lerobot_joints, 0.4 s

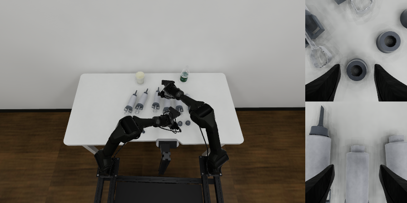R joints 35 130 -101 -17 52 46, 450 -70 76, 32 -4 -95, -9 -100 1, 62. L joints -57 124 -77 22 27 -38, 271 -87 30, 31 -25 -92, -63 -78 0, 49. Camera -164 45 1079, 50 -1 -87, -1 -100 0
{"right_j1.pos": 34.6, "right_j2.pos": 129.6, "right_j3.pos": -101.2, "right_j4.pos": -17.1, "right_j5.pos": 52.4, "right_j6.pos": 46.4, "right_grip.pos": 65, "left_j1.pos": -57.2, "left_j2.pos": 123.6, "left_j3.pos": -77.4, "left_j4.pos": 22.4, "left_j5.pos": 26.8, "left_j6.pos": -37.9, "left_grip.pos": 51}

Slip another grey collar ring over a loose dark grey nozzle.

{"right_j1.pos": 34.6, "right_j2.pos": 129.6, "right_j3.pos": -101.2, "right_j4.pos": -17.1, "right_j5.pos": 52.4, "right_j6.pos": 46.4, "right_grip.pos": 66, "left_j1.pos": -57.0, "left_j2.pos": 124.5, "left_j3.pos": -77.3, "left_j4.pos": 21.9, "left_j5.pos": 26.9, "left_j6.pos": -36.9, "left_grip.pos": 43}
